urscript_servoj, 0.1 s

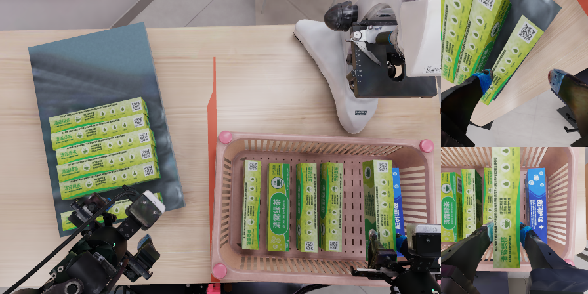R joints -35 25 30 110 35 11 -53, 199 -308 143, 54 -3 -84, -6 -100 0, 27. L joints -37 -54 69 114 -44 12 71, 237 151 140, 24 0 -97, -72 -67 -18, 79. Camera 292 -18 714, 13 -1 -99, -3 -100 0
servoj([-0.6049, 0.4373, 0.5239, 1.9286, 0.6106, 0.1997, -0.9164]) # right
rq_move(180) # right
servoj([-0.6481, -0.9509, 1.2092, 1.9854, -0.7639, 0.2138, 1.2433]) # left
rq_move(38) # left

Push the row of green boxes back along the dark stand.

servoj([-0.6066, 0.4390, 0.5313, 1.9379, 0.6130, 0.1972, -0.9153]) # right
rq_move(255) # right
servoj([-0.5503, -1.0047, 1.1999, 2.0668, -0.7155, 0.4110, 1.1674]) # left
rq_move(34) # left
